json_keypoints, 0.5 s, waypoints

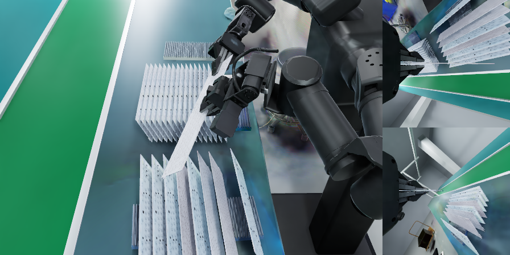R 344 6 387, 38 88 -30, -81 16 -56, 3. L 382 170 381, 45 -45 -77, 81 -15 56, 9. Camera 431 902 983, -1 -74 -67, -100 1 0
{"right": {"points": [299.2, -98.8, 423.0, 353.8, 4.5, 393.4, 335.2, 8.2, 380.5]}, "left": {"points": [328.2, 223.3, 473.8, 394.0, 167.4, 389.2, 370.2, 171.8, 372.8]}}

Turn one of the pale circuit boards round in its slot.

{"right": {"points": [299.4, -98.6, 423.2, 364.5, 2.9, 401.3, 323.8, 10.6, 373.2]}, "left": {"points": [329.4, 222.7, 473.2, 390.7, 167.0, 385.8, 374.4, 170.2, 374.6]}}
